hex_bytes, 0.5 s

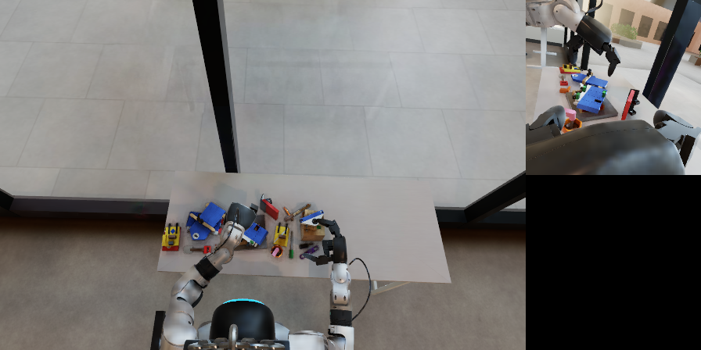R 171 966 276, -90 11 43, 40 -23 89, 100, tips -25 25 128, -31 139 123, -51 43 53. L -55 996 319, -8 100 2, 60 3 80, 92, tips 23 23 126, 25 127 126, 47 33 51. Camera 1110, 1 89 45, 100 -2 0

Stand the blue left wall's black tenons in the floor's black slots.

8008008008008008000008008008008008008008008008007768998FD7DA92078115F800800800800800800800800800
